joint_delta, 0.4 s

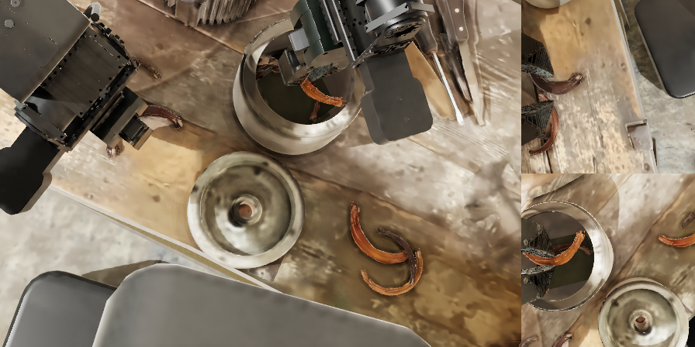R joints -114 -14 124 -81 23 -57 38, 421 -38 111, 0 0 -100, -58 81 0, 10. L joints -87 58 -107 -127 -41 -33 -63, 318 149 37, 16 -7 -99, 35 94 -1, 29. Camera 121 56 840, 23 -11 -97, 29 -94 17

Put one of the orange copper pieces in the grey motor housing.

R534491469509508493534490 L513508498488506539484501
